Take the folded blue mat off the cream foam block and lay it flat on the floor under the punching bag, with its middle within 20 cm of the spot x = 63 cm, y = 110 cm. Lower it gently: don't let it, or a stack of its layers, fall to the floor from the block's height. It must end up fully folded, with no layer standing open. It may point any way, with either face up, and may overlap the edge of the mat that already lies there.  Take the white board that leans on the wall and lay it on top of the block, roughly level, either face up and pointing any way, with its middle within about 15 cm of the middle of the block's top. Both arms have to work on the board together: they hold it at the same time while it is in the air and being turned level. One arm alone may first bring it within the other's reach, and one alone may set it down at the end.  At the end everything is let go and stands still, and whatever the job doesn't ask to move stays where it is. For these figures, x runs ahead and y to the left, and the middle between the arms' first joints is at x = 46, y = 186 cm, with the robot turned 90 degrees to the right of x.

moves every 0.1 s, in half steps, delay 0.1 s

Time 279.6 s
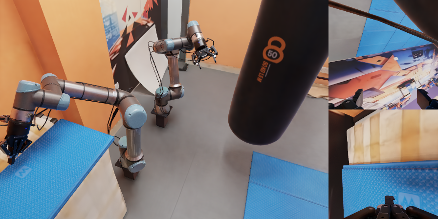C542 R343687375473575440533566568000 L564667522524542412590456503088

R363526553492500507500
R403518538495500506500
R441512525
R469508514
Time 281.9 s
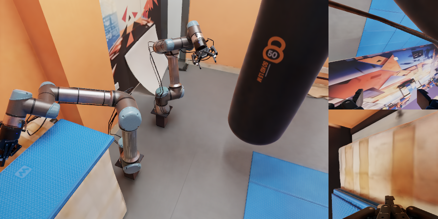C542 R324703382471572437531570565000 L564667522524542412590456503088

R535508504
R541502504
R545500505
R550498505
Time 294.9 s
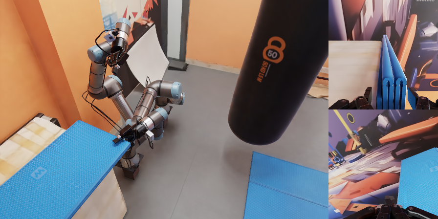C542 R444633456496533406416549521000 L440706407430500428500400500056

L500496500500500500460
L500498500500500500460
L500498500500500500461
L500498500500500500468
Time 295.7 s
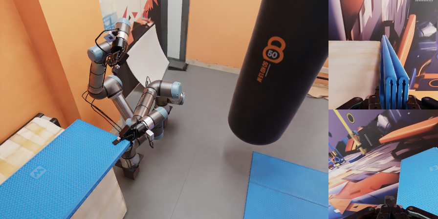C542 R444633456496533406416549521000 L440704407430500428500400500033

L534424502497500505490
L534428500
L527452498
L518470497
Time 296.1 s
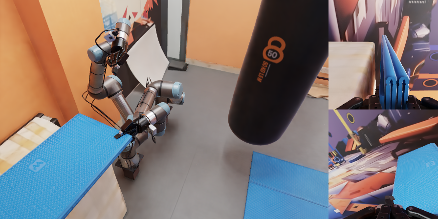C542 R444633456496533406416549521000 L444694408430497428502400502033

L511488496
L507498496
L503504497
L503506497
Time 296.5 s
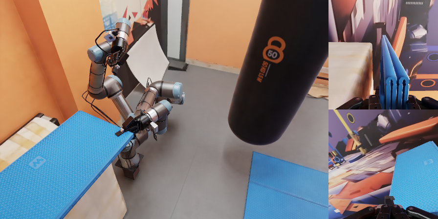C542 R444633456496533406416549521000 L445690408430497428503400502033

L501508497
L501506497
L501506497
L499504498
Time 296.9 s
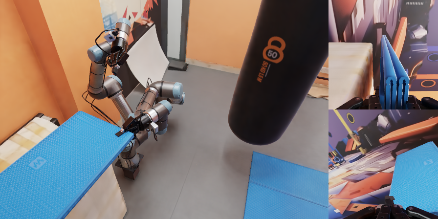C542 R444633456496533406416549521000 L446691408430497428503400502033

hold
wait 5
L511498503499500503490
L547502509499496504490
L598506520500492508490
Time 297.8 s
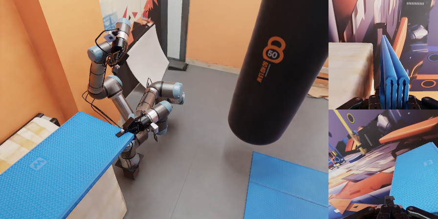C542 R444633456496533406416549521000 L446691407430497428503400502033

L660510538502486514490
L716510567502482518490
L758518596501478523490
L708514584502482518490
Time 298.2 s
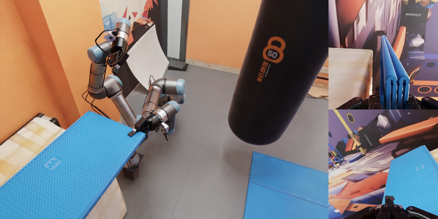C542 R444633456496533406416549521000 L463694411434494425508400501033

L722520609500480519490
L726528635500478521490
L678522615501482516490
L685528637499482517490
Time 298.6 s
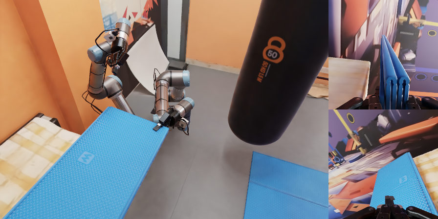C542 R444633456496533406416549521000 L490697423442489419516401501033

L677532652499482517490
L670536665499482517490
L652534658498484515490
L614526630500486513490
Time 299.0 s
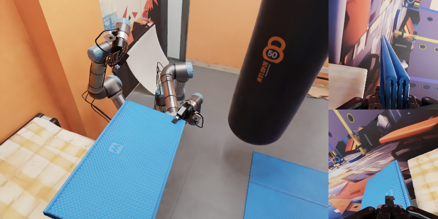C542 R444633456496533406416549521000 L512701440449485415523403503033

L574516590499492509490
L542508556499494504490
L522502531
L511498515
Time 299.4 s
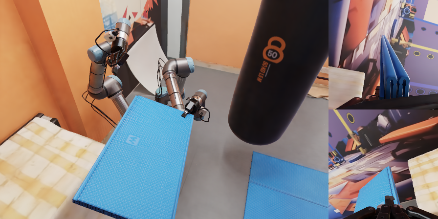C542 R444633456496533406416549521000 L523704452453483413527404504033

L505496509
L502496506
L501496504
hold
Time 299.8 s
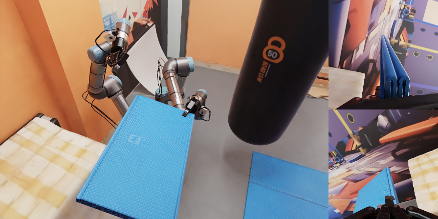C542 R444633456496533406416549521000 L523704453454483413527404504033

hold
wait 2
L508522493500498500490
L527580479504488501490
L558668465511474501490
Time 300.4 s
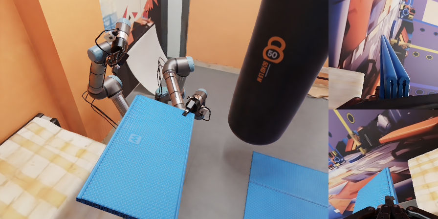C542 R444633456496533406416549521000 L524704453454483413527404505033

L593774463517458501490
L583744470515462500490
L605812493520450498490
L579738505516462497490
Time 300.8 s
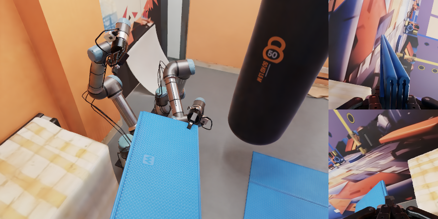C542 R444633456496533406416549521000 L532728449467487407527404504033

L602804538524450495490
L577734539520462496490
L599796582527450492490
L575726573521462493490
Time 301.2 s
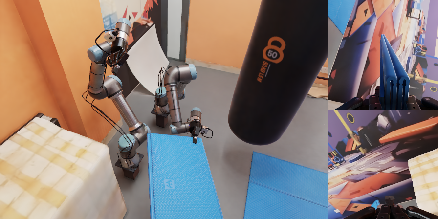C542 R444633456496533406416549521000 L544760452485495401525403501033

L593774624528450489490
L570706604522462491490
L586736656529452487490
L564676625524464488490
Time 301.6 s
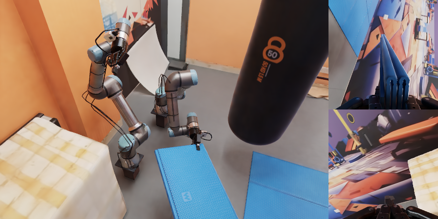C542 R444633456496533406416549521000 L554790463503505400522403495033

L573690668529458487490
L574680691531456484490
L557640658526464488490
L555620657525466486490
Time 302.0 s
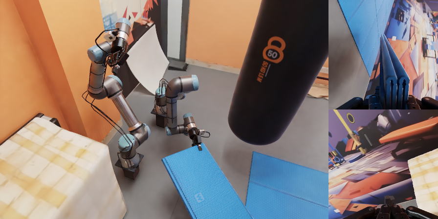C542 R444633456496533406416549521000 L563813482521516404518402488033

L541586626520474490490
L527558588514482491490
L515536556509490495490
L505520530506496498490
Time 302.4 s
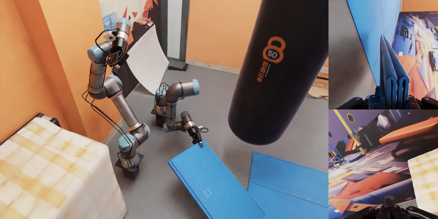C542 R444633456496533406416549521000 L568824498533523409515403482033

L500512515
L500508506
L499506504
L501504502
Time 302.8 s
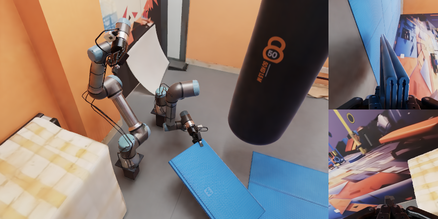C542 R444633456496533406416549521000 L569826500535524409515403480033

hold
hold
hold
hold
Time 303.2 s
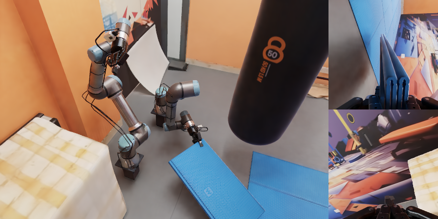C542 R444633456496533406416549521000 L569826501535524409515403480033

L511504507499498498490
L543514531499492498490
L590528568499486498490
L639544616499478496490
L679560666498470494490
L647550643499474496490
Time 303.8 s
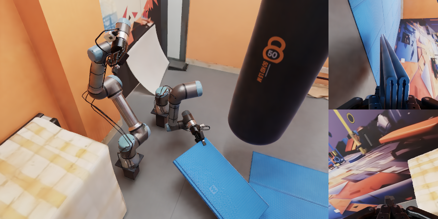C542 R444633456496533406416549521000 L578829508539524411515403480033

L658558679500470494490
L657564711500468494490
L623550675500474494490
L622556705500470494490
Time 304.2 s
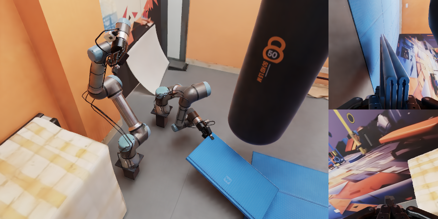C542 R444633456496533406416549521000 L598837529551523417515403482033

L609558717500470494490
L598558729502468493490
L580554716502470493490
L556542673501476496490
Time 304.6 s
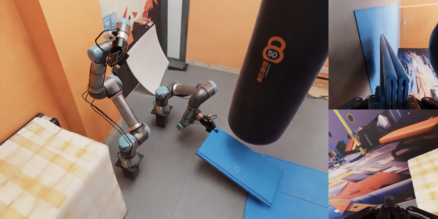C542 R444633456496533406416549521000 L612844554561522424515402484033

L534528615501484496490
L517516568499492498490
L509508535
L505502515
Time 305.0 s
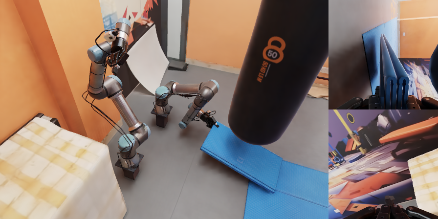C542 R444633456496533406416549521000 L617848571567521429515402485033

L502500508
hold
hold
hold
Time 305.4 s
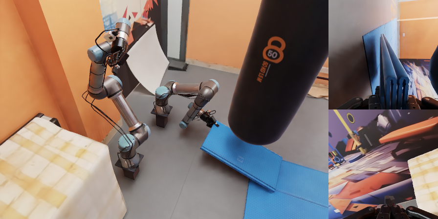C542 R444633456496533406416549521000 L618848572567521429515402485033

hold
hold
L499512498503500501540
L497524499506500505540
L498536501508500506540
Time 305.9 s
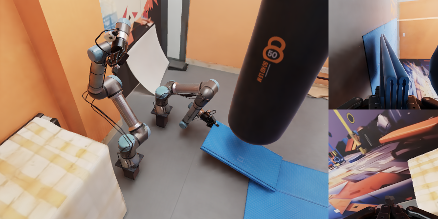C542 R444633456496533406416549521000 L618848573567521429515402485033

L498546501509500508540
L498550501511500509540
L496554501511500509536
L496554501512500511521
